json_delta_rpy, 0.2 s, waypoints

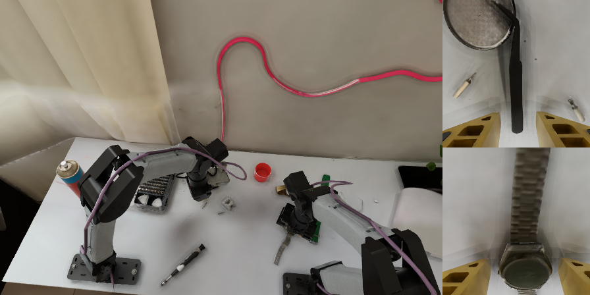R 167 -244 14, -1 0 -100, -41 -91 0, 52. L 264 64 20, 0 0 -100, -90 -43 0, 27. Camera -95 -19 878, 53 2 -85, 8 -100 2

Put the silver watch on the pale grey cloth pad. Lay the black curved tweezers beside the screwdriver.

{"right": {"position": {"x": 0.7, "y": 0.5, "z": -0.1}, "rotation": {"roll": 0.1, "pitch": -0.1, "yaw": -0.2}, "grip": 0.56}, "left": {"position": {"x": 0.1, "y": -0.1, "z": -3.8}, "grip": 0.28}}
